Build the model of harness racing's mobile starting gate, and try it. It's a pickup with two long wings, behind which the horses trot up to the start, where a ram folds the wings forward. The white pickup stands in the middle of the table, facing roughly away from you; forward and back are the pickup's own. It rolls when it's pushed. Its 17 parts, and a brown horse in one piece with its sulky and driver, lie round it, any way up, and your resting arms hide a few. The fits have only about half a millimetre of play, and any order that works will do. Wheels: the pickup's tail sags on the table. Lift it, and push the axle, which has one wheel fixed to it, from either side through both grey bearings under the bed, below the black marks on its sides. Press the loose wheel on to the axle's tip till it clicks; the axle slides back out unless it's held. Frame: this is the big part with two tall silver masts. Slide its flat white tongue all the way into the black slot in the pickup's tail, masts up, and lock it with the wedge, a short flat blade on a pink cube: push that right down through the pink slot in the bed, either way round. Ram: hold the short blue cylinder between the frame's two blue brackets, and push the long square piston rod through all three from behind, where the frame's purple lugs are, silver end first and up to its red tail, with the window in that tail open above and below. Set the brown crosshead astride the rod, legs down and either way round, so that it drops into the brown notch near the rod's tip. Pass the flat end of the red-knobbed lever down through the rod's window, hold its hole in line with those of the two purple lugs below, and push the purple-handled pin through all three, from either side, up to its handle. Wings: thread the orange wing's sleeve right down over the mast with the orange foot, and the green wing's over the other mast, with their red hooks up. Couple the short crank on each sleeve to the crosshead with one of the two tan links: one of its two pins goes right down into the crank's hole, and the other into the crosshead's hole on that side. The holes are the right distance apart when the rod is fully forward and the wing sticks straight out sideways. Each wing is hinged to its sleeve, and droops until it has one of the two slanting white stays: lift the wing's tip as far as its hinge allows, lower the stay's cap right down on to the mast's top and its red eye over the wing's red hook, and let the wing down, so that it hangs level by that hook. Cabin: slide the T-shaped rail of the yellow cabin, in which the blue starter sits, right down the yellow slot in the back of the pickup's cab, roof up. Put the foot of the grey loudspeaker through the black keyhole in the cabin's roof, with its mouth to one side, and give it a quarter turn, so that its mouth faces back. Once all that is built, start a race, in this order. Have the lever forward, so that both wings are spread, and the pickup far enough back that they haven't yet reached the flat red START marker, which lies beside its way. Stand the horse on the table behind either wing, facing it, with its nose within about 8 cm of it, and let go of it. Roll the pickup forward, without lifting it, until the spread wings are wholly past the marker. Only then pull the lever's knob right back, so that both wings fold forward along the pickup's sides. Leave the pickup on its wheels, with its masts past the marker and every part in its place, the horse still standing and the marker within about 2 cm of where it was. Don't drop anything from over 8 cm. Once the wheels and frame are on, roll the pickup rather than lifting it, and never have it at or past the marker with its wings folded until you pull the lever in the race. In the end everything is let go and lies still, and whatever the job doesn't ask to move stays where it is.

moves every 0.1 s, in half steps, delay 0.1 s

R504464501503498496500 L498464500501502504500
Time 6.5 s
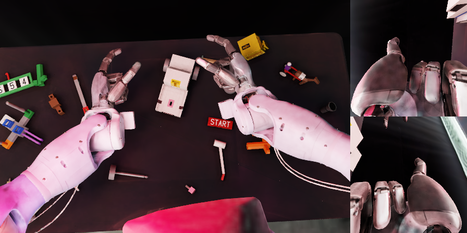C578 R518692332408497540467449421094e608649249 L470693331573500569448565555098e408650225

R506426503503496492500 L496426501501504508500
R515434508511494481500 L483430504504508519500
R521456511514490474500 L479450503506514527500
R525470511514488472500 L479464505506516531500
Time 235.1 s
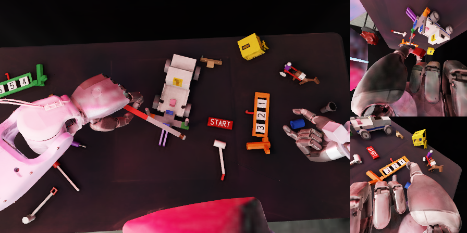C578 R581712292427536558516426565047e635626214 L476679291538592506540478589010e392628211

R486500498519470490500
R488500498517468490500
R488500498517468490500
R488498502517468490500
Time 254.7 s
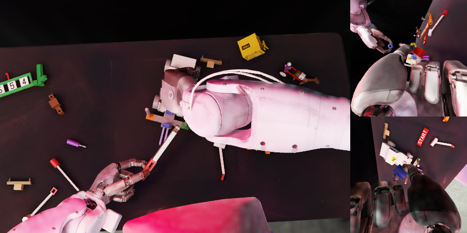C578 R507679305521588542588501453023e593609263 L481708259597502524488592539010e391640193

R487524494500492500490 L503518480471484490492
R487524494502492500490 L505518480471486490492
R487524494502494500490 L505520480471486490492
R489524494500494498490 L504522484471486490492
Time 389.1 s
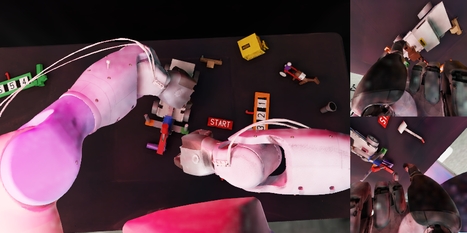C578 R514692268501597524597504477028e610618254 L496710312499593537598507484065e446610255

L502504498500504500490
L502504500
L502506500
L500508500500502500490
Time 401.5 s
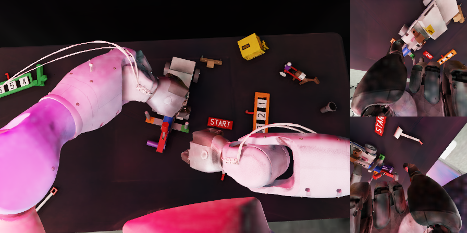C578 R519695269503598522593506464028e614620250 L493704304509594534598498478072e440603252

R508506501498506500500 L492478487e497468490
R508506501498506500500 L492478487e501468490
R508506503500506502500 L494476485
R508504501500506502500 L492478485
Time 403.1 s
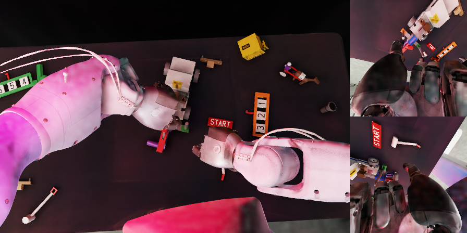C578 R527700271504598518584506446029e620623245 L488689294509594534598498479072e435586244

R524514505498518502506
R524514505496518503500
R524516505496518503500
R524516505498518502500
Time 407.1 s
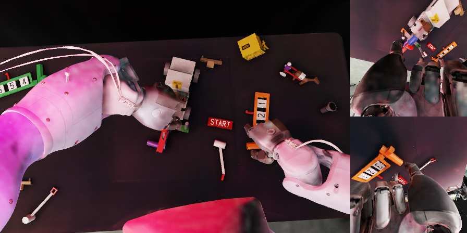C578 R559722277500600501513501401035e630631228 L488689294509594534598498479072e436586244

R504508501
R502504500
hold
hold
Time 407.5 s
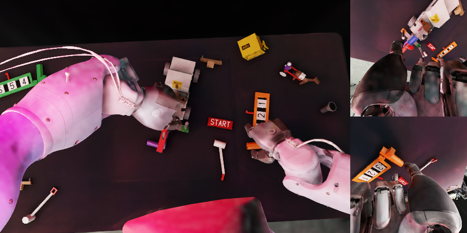C578 R559723278499600500513500401035e630632227 L488689294509594534598498479072e436586244

hold
R500504498
R500506498
R500508500
R500508500
R502506500
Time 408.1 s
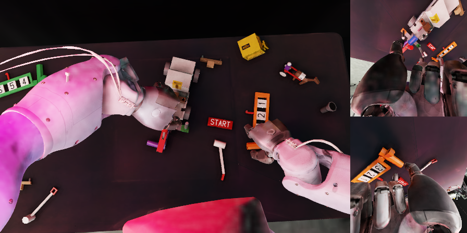C578 R559724277499600499513500401035e630632228 L488689294509594534598498479072e436586244

R502506500
R500506500
R500506500
R500508500
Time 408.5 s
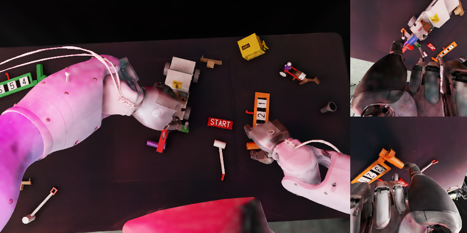C578 R559725277499600499512500401035e630633228 L488689294509594534598498479072e436586244

R500506500
R500506500
R500506500
R500506498
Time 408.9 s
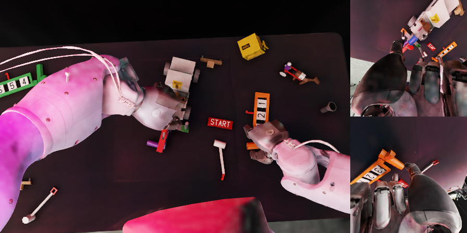C578 R559727277499600499513500401035e629633229 L488689294509594534598498479072e436586244

R500508500
R500506500
R500506500e501510494
R502506500e501512494
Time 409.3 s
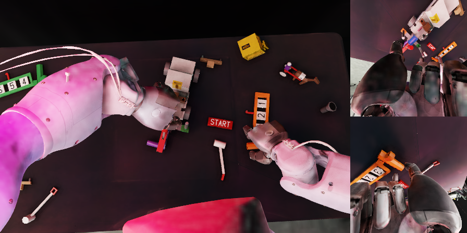C578 R559728277499600500513500401035e629634229 L488689294509594534598498479073e436586244

R502508498
R500508500
R500504500
R502504500
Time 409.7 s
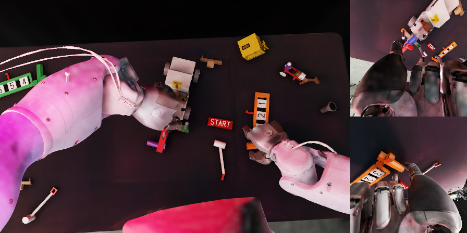C578 R559729277499600499513500401036e629635228 L488689294509594534598498479073e436586244

R502508500
R500508498
R498508498
R500506500
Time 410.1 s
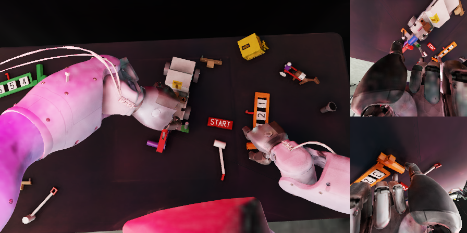C578 R559731277499600499513500401036e629636229 L488689294509594534598498479073e436586244

R500504500500502500492
R500502500500502500492
R500502500
R502504500
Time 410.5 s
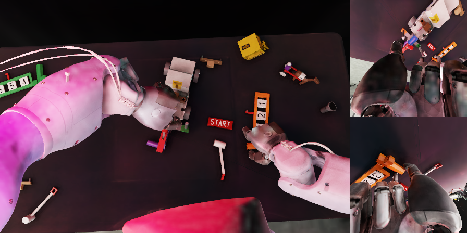C578 R559731277499600500512500401029e629636229 L488689294509594534598498479073e436586244

R502504500e501510492
R500504500e501510492
R500504498
R500504500
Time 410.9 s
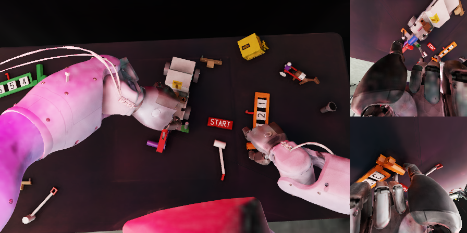C578 R559732277499600499512499401029e629638228 L488689294509594534598498479073e436586244

hold
R500504500
hold
hold
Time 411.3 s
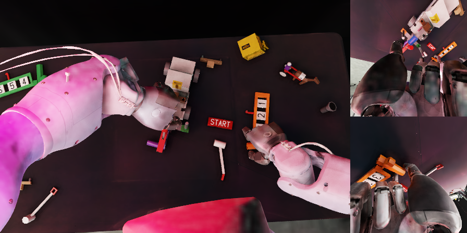C578 R559733277499600500512500401029e629638228 L488689294509594534598498479073e436586244

R500500500
hold
R500498500
R502496498
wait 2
R500500500500500500471
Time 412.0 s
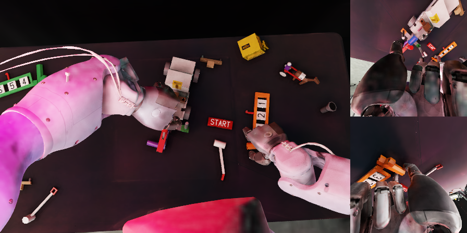C578 R560732277499600500512500401029e629638228 L488689294509594534598498479073e436586244

R500500500500500500471
R498500500500500500485
R498500500500500500485
R500500500500500500485
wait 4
R498490500500500502490 L504496497499498496500
R496478501499498504490 L511490493497496490500
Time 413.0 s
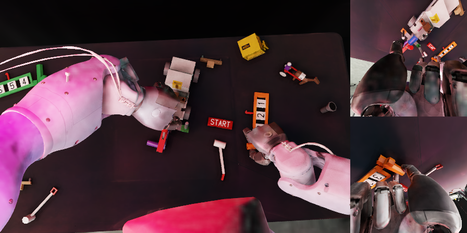C578 R560732277499600499512500401017e629637228 L488689294509594534598498479073e436586244

R494472503501498504490 L515488492497494490500
R494472501501498504490 L515488492497494490500
R496472501499498506490 L513488494495496489500
R496472501499498506490 L513490494495496489500
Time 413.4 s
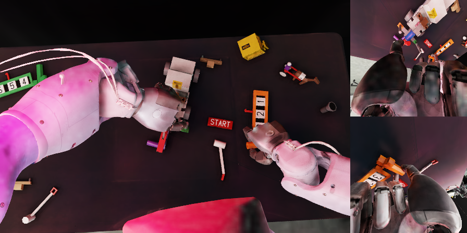C578 R558726277495600499513500401017e630635226 L491686292515593532598490483073e434585243

R496480501 L509494495497496494500
R492482503501496506490 L509494495497496494500
R487478504500494512490 L511492493497496492500e480508495
R485476504500494514490 L511492493497496492500e478510495
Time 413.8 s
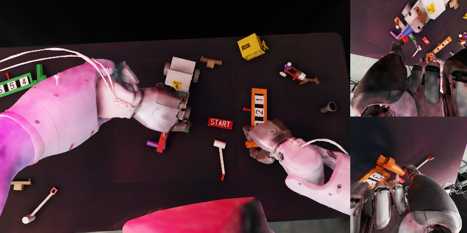C578 R557722277490600499516501401017e631633224 L494685291520593530598483486073e432586243

R483478504500494514490 L507494495497496494500
R483478504500494514490 L509494493497496492500
R492486503501498508490 L506496497
R492486503501498508490 L506496497499498496493
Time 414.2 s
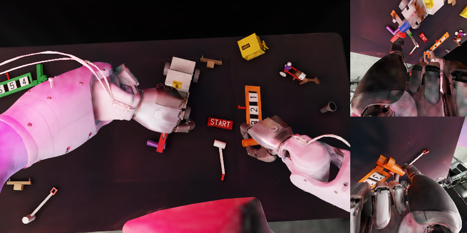C578 R553718278481598498520502402017e632632222 L496683290525592529597478489073e429587242

R486480502500494512490 L509496495499498494493
R483478504500494514490 L509494495499496494500
R483478506500494514490 L509494495497496494500e480514497
R487480504500494512490 L506496497497498494500e480516497
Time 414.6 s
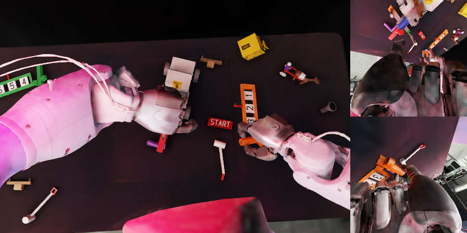C578 R550714278472596497523504403017e633631221 L498682289528592528596474491068e428588242

R487480504500494512490 L505498495497498494492
R483478504500494514490 L509496495499496494492
R483478504500494514490 L511496495497496494500
R483478504500494514490 L509498495497496494500
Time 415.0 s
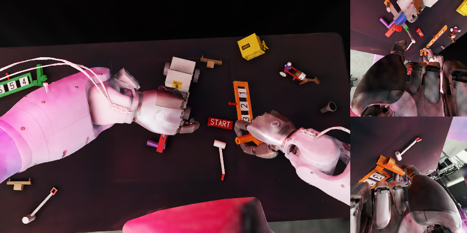C578 R547710279463593495528506404017e633630221 L500681288532591527595469494059e425590241

R485482504500496512490 L507498495499498494500e482516498
R487482504500494512490 L509498495499498494492e482518498
R485478504500494514490 L509500493497496494492
R483476506500494514490 L509500493497496492500
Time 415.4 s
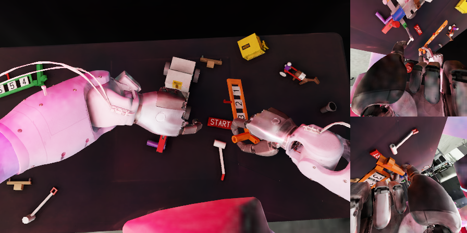C578 R544706280454589493531509405017e633630221 L502681287536590527593464496053e423592241

R481478506500494514490 L509500495497496492500
R485482504500494512490 L509500495497496494500
R486480502500494512490 L509500495497496494492
R483478504500494514490 L511500495497496494492e482524498
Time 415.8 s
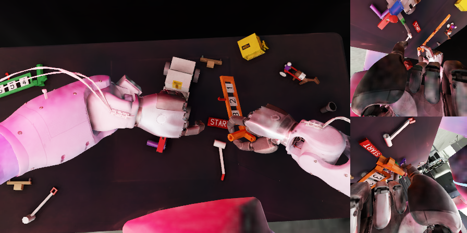C578 R540702280446584491534512407017e633631222 L504681286540588526591459500049e421594241

R483478504500494514490 L511500493497498492500e478526497
R483478504500494514490 L507502493497498492500
R485480504500494512490 L509500495499496494500
R485480504500494512490 L509500495499496494492
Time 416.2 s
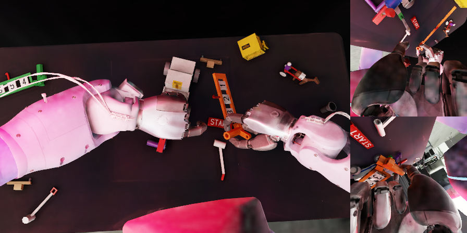C578 R537697281438578488537515408017e632631223 L506681284544586525589454503043e419598241

R483478504500494514490 L509500495497496494491
R481478504500494514490 L511500495497496494500e484526498
R483478504500494514490 L511500493497496492500e480532495
R485482504500494512490 L507504495497498494500
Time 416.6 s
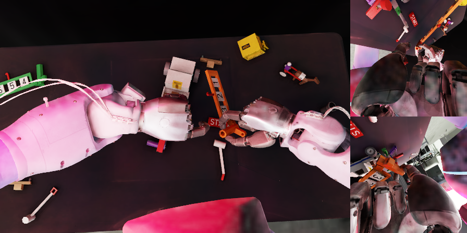C578 R533693282431571485540519410017e631632225 L508680283548584525586449506035e417601240

R492492503501498506490 L513502492495496489500
L522500487494492483500
L524502487494492483500e484540496
L522502489494492483500e484544496
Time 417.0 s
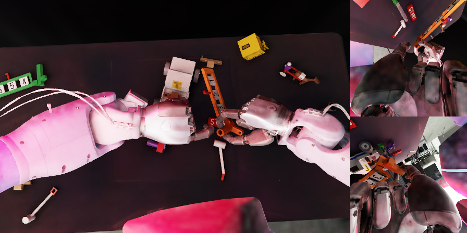C578 R532691282429568484540521411017e631633226 L512681281555580524581442511035e415605240

L511504493495494489500
L511504493497496492500
L517502492497496490500
L515504492495496491500
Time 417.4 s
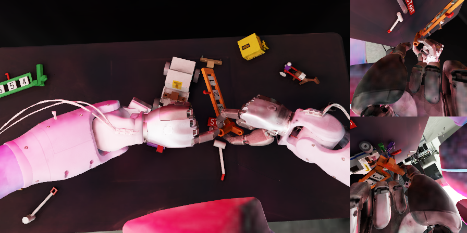C578 R532691282429568484540521411017e631633226 L516681279560576524575435516035e413612240

L515506496497496494500e492534497
L514506498497496494500e491538495
L510508497497498494500
L510506497499498496500
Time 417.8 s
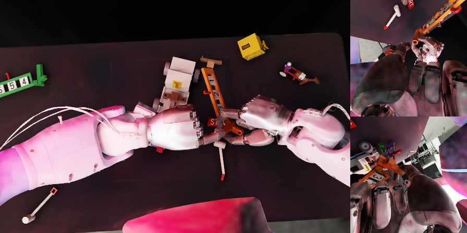C578 R532691282429568484540521411017e631633226 L519682278564573524570432520035e412617240

L510506497
L508506499500498498500
L506506501e498522498
L506506501e496524497
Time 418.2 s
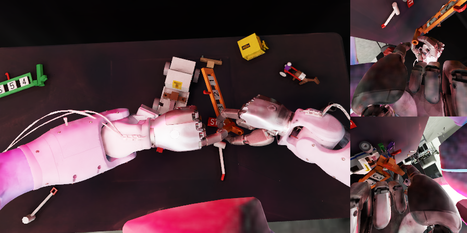C578 R532691282429568484540521411017e631633226 L521683278565572525569430521035e413619241

L504508501498500498500
L504506499
L504504499
L504504501
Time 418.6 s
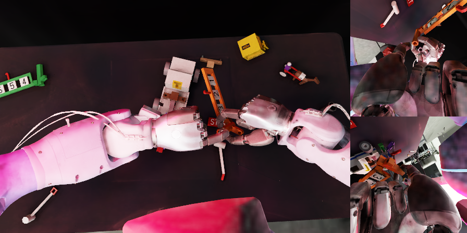C578 R532691282429568484540521411017e631633226 L522684278566571524568430522035e413623240

L506504501
L506504501
L506506501e498516498
L504506501e498518498
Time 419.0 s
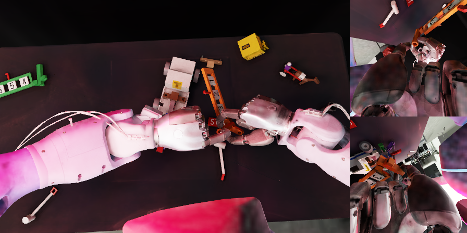C578 R532691282429568484540521411017e631633226 L523685279566571524568430522035e414623241

L502508500
L504506503
L506506501
L504504501
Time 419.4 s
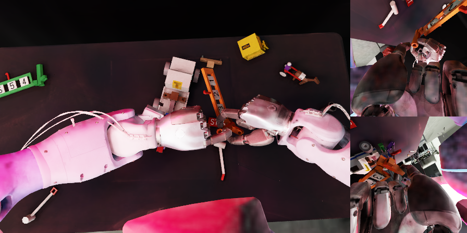C578 R532691282429568484540521411017e631633226 L524686279566571524568430522035e414626241

hold
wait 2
L504504501498498498500
L506508503
L506510501
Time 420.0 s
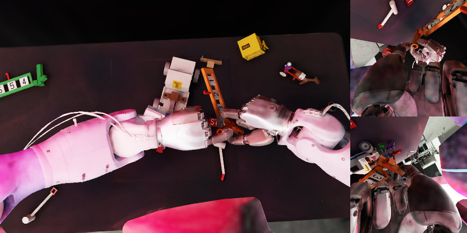C578 R532691282429568484540521411017e631633226 L525687279566571524567429523035e415626242

L508508501
L508508503
L506508503
L504506501
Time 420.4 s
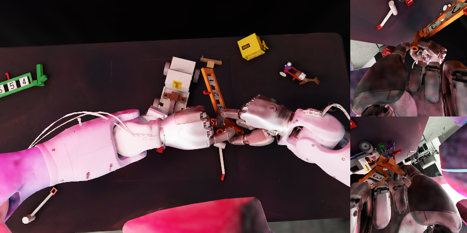C578 R532691282429568484540521411017e631633226 L526689280566571524567429523035e416628242

L504504501
L504504501
L504504501
L504504503e500514498
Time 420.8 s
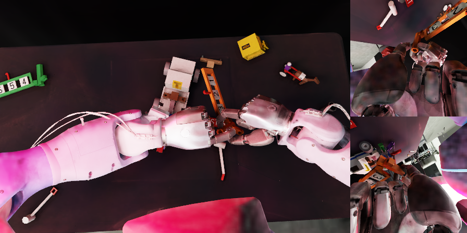C578 R532691282429568484540521411017e631633226 L527690280566571524567429523035e417629243

L504506503e500514498
L504508501
L506506501
L504506501
